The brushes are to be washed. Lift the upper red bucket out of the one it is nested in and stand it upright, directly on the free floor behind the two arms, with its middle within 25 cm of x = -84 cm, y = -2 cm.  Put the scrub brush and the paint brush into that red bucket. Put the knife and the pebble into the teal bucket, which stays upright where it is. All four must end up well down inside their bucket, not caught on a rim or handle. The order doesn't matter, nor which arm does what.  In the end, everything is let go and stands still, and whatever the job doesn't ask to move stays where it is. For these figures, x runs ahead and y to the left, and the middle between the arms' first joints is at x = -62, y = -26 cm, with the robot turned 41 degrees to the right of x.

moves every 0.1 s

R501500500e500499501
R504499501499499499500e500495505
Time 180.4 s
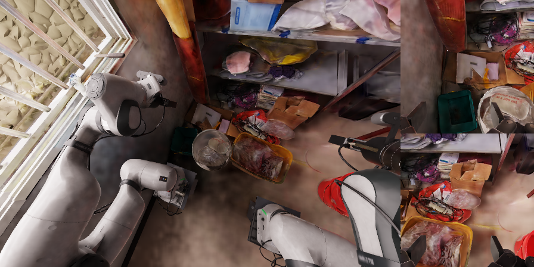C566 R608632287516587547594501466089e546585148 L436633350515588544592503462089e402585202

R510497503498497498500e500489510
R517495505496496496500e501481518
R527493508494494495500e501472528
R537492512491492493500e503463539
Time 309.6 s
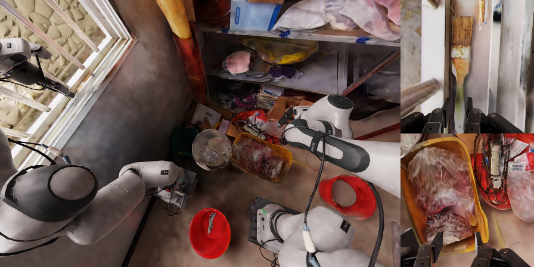C566 R587694311492600498571507570049e581559216 L338593343493599512594511467027e407560240

L498516501
L498516501
L498518501
L498520501
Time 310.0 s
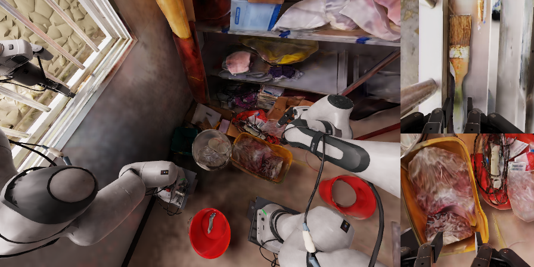C566 R587694311492600498571507570049e581559216 L339594343493599513593511466027e407560240

L497518501
L496515501
L496511501
L496508501
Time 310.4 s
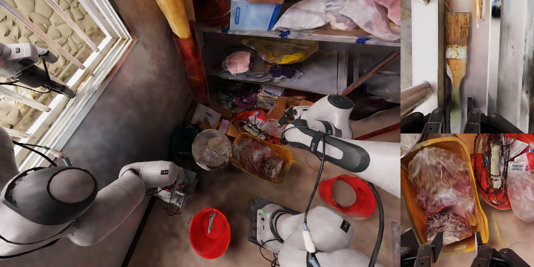C566 R587694311492600498571507570049e581559216 L339597343493599512593511466027e407561239

L496506500
L496506500
L496505500
L496505500
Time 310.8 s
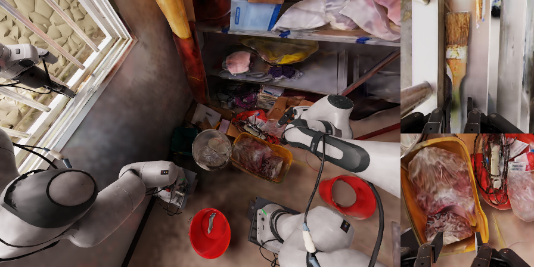C566 R587694311492600498571507570049e581559216 L339597343493599514593511466027e408561238

L496505500
L496505500
L496505500
L496505500
L496505500
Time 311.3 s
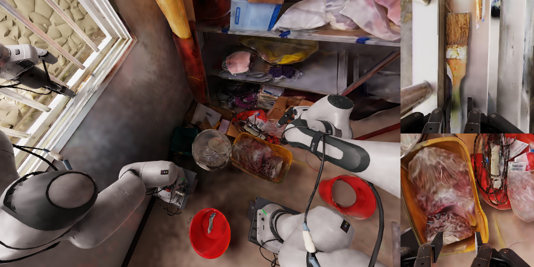C566 R587694311492600498571507570049e581559216 L339597343493599514593512466027e408561238

L496505500500499500473
L496505500500499500473
L496506500500499500476
L499505500499500500485
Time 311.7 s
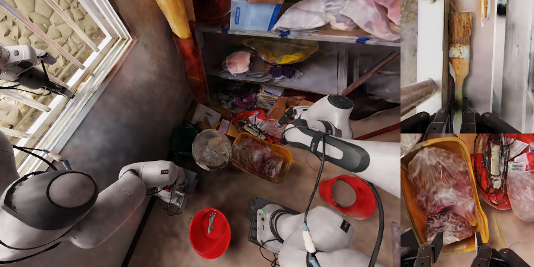C566 R587694311492600498571507570049e581559216 L338597343492599515594513467015e408561238

L502505501499500500485
L503505501498500499485
L503505501
L503505501
L503505501
L503505501
L505495500
L507484499
L517466496
L527448492
L538435488
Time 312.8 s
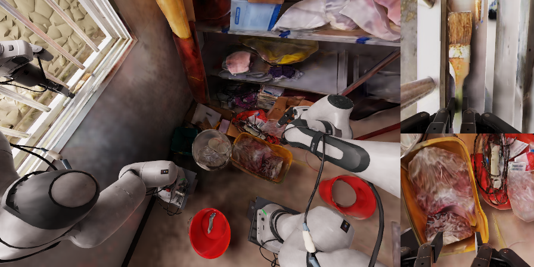C566 R587694311492600498571507570049e581559216 L340593342492599514593513466015e408561238

L546431485
L551432483
L553435481
L554436480
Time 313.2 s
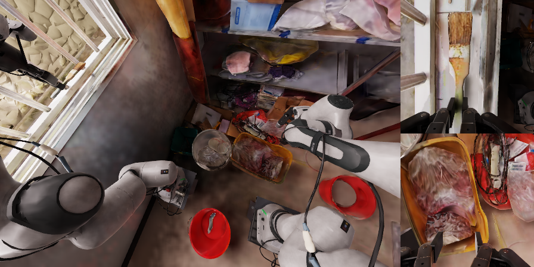C566 R587694311492600498571507570049e581559216 L353574338491599513593514466015e411561238

L554437480
L540453486
L526468491
L515482496
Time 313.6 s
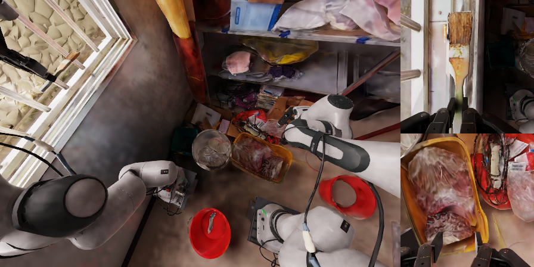C566 R587694311492600498571507570049e581559216 L362563334490598514593514466015e412560238

L510489498500499497490
L510491499
L510491498
L508491498
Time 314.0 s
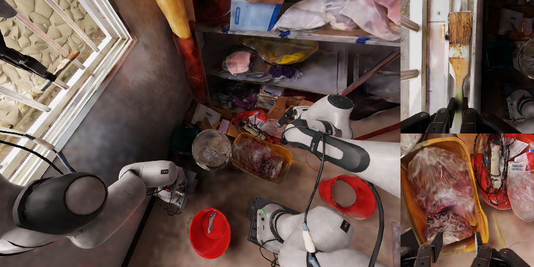C566 R587694311492600498571507570049e581559216 L364562334491599514594513467015e412560239

L506492498
L503495499
L502498500
hold
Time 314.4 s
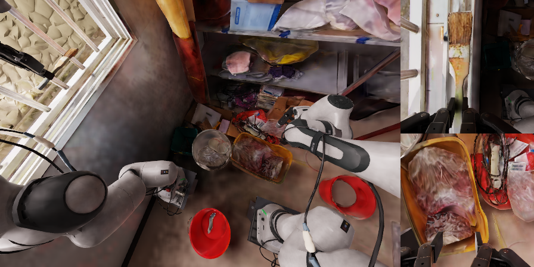C566 R587694311492600498571507570049e581559216 L365560333492599514594512467015e412560240

hold
L499502500
hold
hold
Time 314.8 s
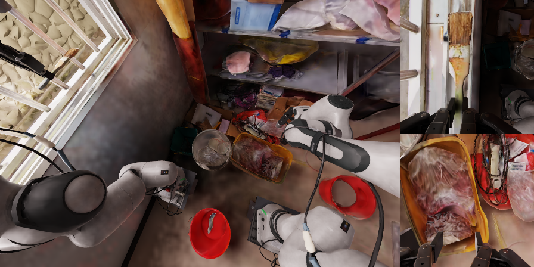C566 R587694311492600498571507570049e581559216 L365560334492599514594512467015e411560240

L503503502e499500499
L511508510499502500490e498501499
L525518520498503499490e496501498
L542530530496504499490e493502497
L560544539495505500490e490502495
